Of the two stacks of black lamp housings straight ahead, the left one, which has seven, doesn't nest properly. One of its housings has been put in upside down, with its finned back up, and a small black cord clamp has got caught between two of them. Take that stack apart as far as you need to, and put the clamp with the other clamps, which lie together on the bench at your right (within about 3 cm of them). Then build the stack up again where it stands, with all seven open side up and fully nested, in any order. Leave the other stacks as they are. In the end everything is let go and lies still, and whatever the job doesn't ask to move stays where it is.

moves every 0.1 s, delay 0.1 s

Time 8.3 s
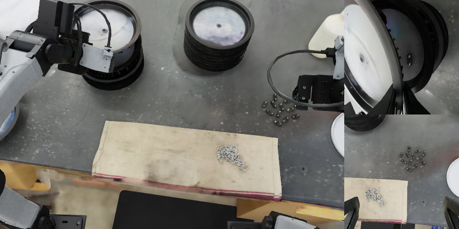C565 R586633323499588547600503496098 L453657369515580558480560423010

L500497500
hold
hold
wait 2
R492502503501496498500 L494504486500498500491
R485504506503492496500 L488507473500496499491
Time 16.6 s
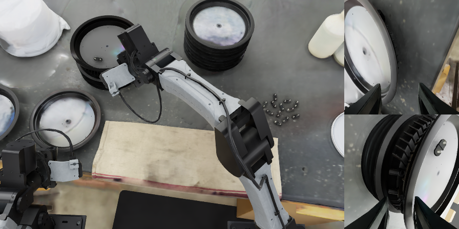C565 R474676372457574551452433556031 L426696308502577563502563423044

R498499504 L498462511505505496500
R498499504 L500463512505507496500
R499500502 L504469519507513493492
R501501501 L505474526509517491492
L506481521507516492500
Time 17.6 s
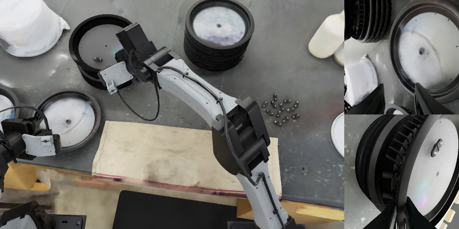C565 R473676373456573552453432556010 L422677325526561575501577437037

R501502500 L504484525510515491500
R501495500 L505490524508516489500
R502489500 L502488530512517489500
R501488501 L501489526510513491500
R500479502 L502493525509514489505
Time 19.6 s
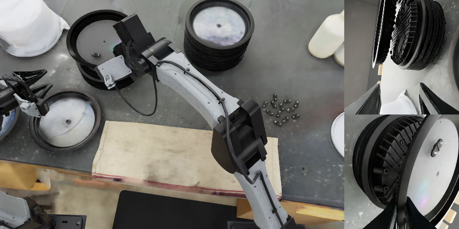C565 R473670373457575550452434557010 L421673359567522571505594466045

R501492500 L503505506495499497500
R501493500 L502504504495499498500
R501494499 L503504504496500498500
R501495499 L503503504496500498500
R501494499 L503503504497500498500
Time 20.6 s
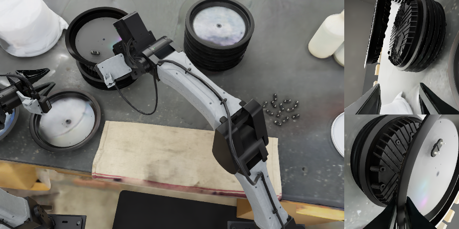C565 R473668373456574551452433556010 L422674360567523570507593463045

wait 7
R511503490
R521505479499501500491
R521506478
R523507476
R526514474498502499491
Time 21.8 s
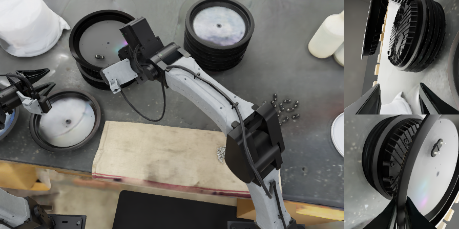C565 R477665368455573552453431555010 L422675360567523570507593463045

R533521467496503497491
R525520477496502498491
R525518477496503499491
R527519475497503499491
R535522468495503498491
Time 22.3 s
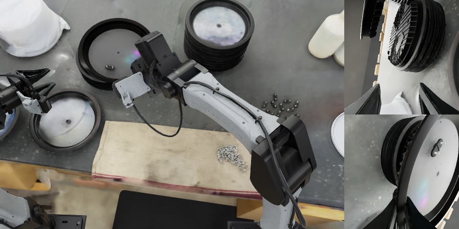C565 R486666357455572553454431555010 L422675360567523570507593463045

R526519478496503498491
R526519479496503499491
R529521477496504499491
R536525470495504498491
R527522479496504498491
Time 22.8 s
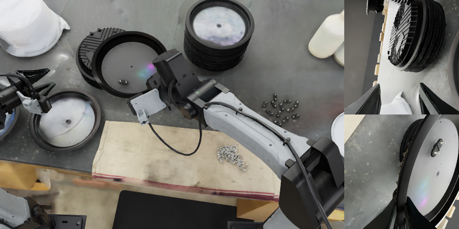C565 R496667346456573552454431556010 L422675360567523570507593463045

R527521479496504498491
R530523476496504498491
R536526469495504498491
R527523479495504498491
R526527480495504498491
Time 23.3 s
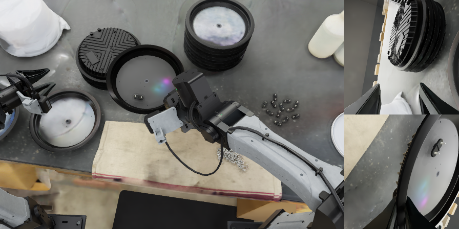C565 R507667335456573553455431557010 L422675360567523570507593463045

R528535478495504498491
R535543471494504497491
R525536479494503497491
R518541486494503497491
R514551490495503498491
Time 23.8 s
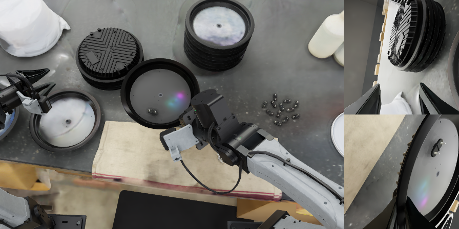C565 R515672327457572554457431558010 L422675360567523570507593463045

R517564486493503496491
R517555486492503495491
R513551490493503496491
R508548495494502497491
R509553494493502496491
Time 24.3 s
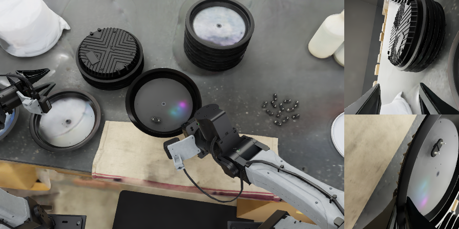C565 R517682325456570556459428556010 L422675360567523570507593463045

R512557490490502494491
R513553489491502494491
R512546491492502494491
R511542491492502495491
R512542490492502495491
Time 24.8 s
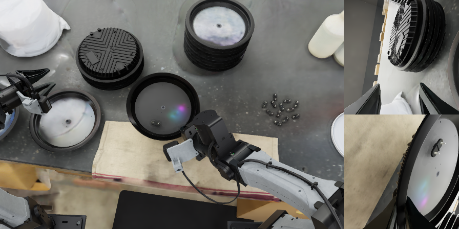C565 R517690326456570556459429557010 L422675360567523570507593463045

R512541490492502495491
R513541490492502494491
R513541490492502494491
R513538489492502495491
R513535488492502495491
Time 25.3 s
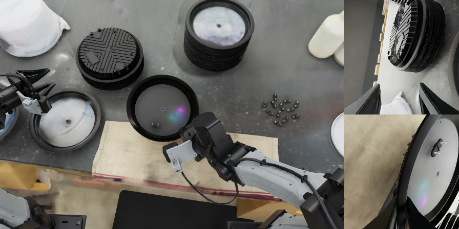C565 R517694326456570556459429557010 L422675360567523570507593463045

R513533489492502495491
R512531490492502495491
R512531489492502495491
R513531490492502495491
R511526490493502496491
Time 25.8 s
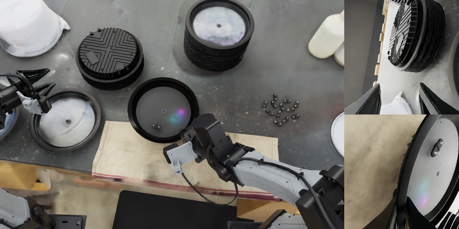C565 R518697325457572555458431559010 L422675360567523570507593463045

R507515494496502498491
R502504498
hold
hold
hold
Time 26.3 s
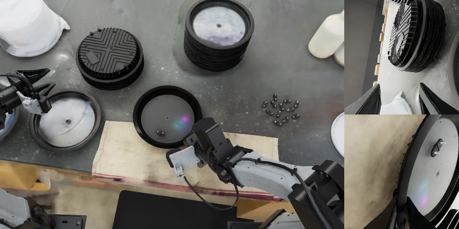C565 R520702323460576552458435563010 L422675360567523570507593463045

R500501500500499499522
R499501500500499499522
R500501499500499499515
R501502498
R501502498
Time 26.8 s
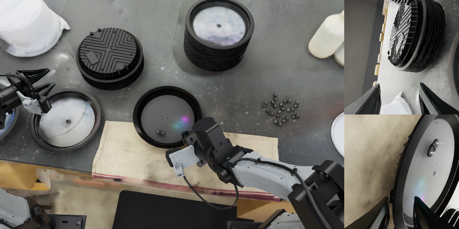C565 R520702324459575553458434562030 L422675360567523570507593463045

R501502498
R504496494499499499511
R507489490499499499511
R510472487501500500509
R511459486
R503453500501503506500
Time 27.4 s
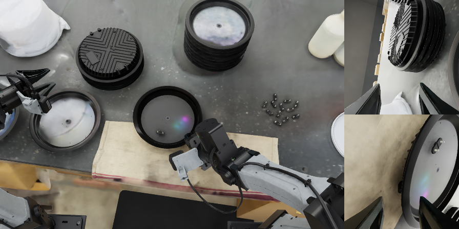C565 R523698319462578550456437564043 L422675360567523570507593463045

R493450516499506511500
R483457531496510516494
R479467535492513520494
R478480534488513520492
R478485533486514521495
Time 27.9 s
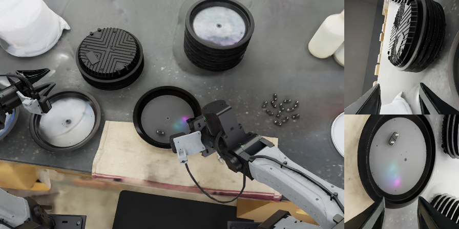C565 R521684327458575552471435570038 L422675360567523570507593463045

R477482534487514523494
R476479535488514523500
R477479535488514523493
R477479536487514523495
R477481537487514523494
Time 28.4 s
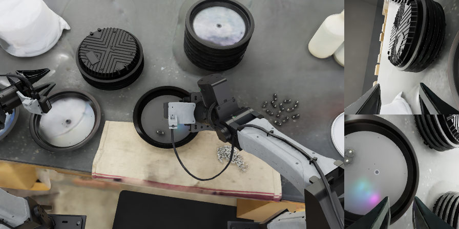C565 R515680341451571550500442582027 L422675360567523570507593463045

R476483538487515524495
R476486539487514523493
R478489540486514522495
R483491531489510517500
R483493531490510517495
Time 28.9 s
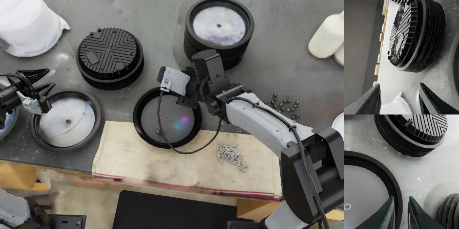C565 R507676357443565551528457586018 L422675360567523570507593463045

R481493535491510517495
R483494534491509516500
R484497535490509515500
R483497538491510516500
R482497537492509516500
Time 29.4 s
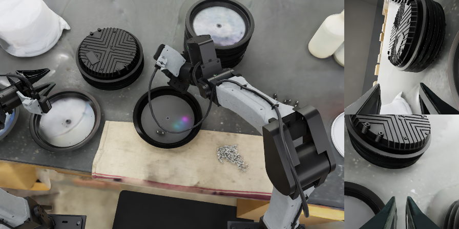C565 R502676370439560553545471585014 L422675360567523570507593463045

R483499538490510516493
R483500540490510516493
R484499538491510515500
R484503534491508514496
R484503530493507512500
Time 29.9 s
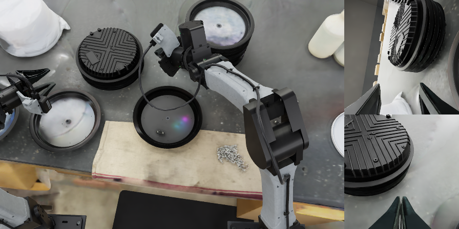C565 R495677386437554555559487580002 L422675360567523570507593463045

R486504526494506511500
R488504521495504509500
R490502516496503507500
R491502512497502505500
R491503510498501504500
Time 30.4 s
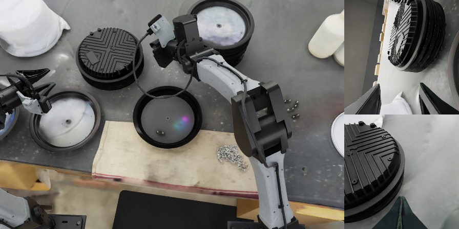C565 R491680394436551557565497576000 L422675360567523570507593463045

R491506508498500503500
R491509506
R491509505
R490507506
R491506506
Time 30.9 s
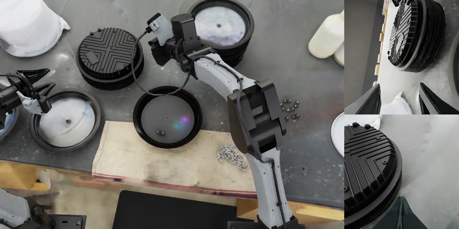C565 R490682397436551557566498575000 L422675360567523570507593463045

R493504504
R494504502
R495502501
R495502501
R495502501
R495502501
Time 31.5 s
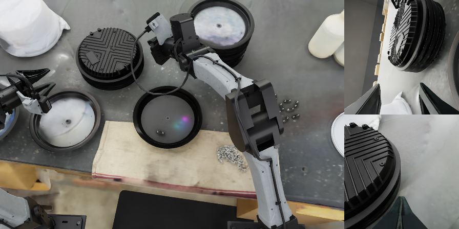C565 R489682398436550558566499575000 L422675360567523570507593463045

R496503500
R496502499
R497501498
R497500498
R497499499
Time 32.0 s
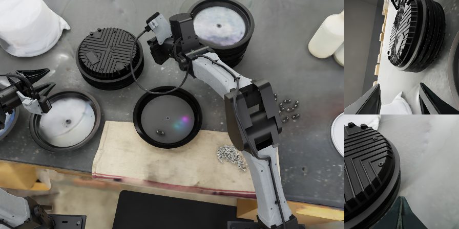C565 R489683399435551557566500575000 L422675360567523570507593463045

R498499499
R498499499
R498500499
hold
hold
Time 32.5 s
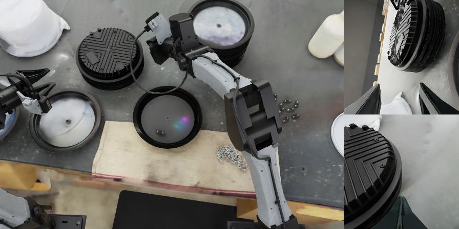C565 R488683399435550557566500575000 L422675360567523570507593463045

hold
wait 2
R492502496
R483504493
R479505492
R480504494
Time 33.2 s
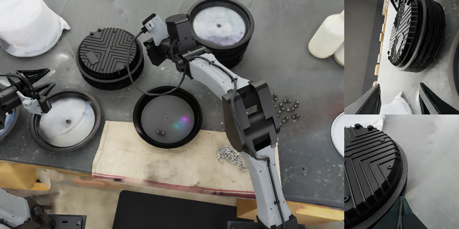C565 R485684397434551555565501576000 L422675360567523570507593463045

R487501498502503500500
R488501498
R486502495
R485502493
R483503491
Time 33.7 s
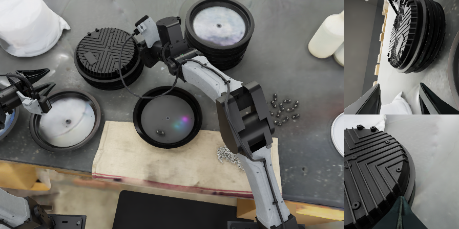C565 R481683396436550558567499574000 L422675360567523570507593463045

R481503489
R479503487
R478503486
R481504487499497501500
R483505488499497501500
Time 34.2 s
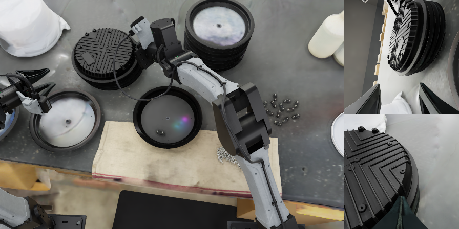C565 R477683395437550559568499574000 L422675360567523570507593463045

R487505490
R486505490
R483505488
R481505487
R481505486499497501500
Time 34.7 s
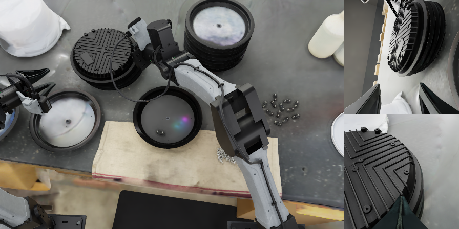C565 R476683394437550560568499573000 L422675360567523570507593463045

R482505487499497501500
R484505487499496501500
R485506488499496501500
R485506488499496501500
R485506488499496501500
